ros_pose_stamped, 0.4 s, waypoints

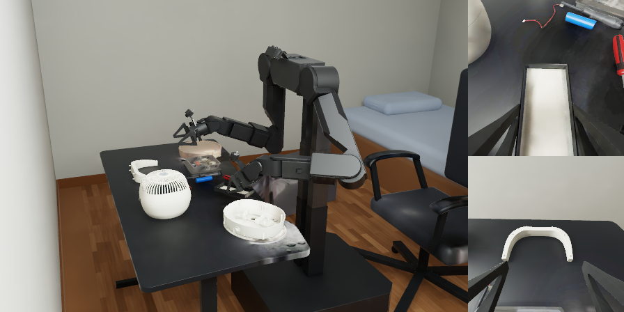R 438 -240 141, 94 -3 -34, -2 -100 3, 99. L 321 152 52, 44 -55 -71, -81 -59 -4, 65. Camera 908 1746 802, -32 -88 -34, -94 35 0
right_pose: {position: {x: 0.4379, y: -0.2403, z: 0.1414}, orientation: {x: 0.819, y: 0.001, z: 0.573, w: 0.018}}
right_gripper: {position: 0.0990}
left_pose: {position: {x: 0.3210, y: 0.1524, z: 0.0521}, orientation: {x: 0.820, y: -0.429, z: 0.346, w: 0.154}}
left_gripper: {position: 0.0654}

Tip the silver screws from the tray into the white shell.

right_pose: {position: {x: 0.4370, y: -0.2384, z: 0.1400}, orientation: {x: 0.820, y: 0.001, z: 0.573, w: 0.018}}
right_gripper: {position: 0.0989}
left_pose: {position: {x: 0.3297, y: 0.1425, z: 0.0328}, orientation: {x: 0.829, y: -0.407, z: 0.345, w: 0.166}}
left_gripper: {position: 0.0541}
